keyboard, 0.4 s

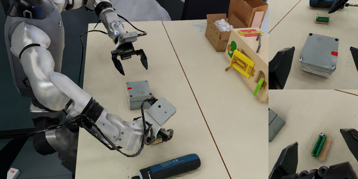R 71 516 452, 46 58 67, 82 1 -57, 69. L 4 469 658, 38 39 -84, -91 -2 -42, 78. Camera 580, 0 65 76, 100 -1 0

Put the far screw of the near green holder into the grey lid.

R> s1
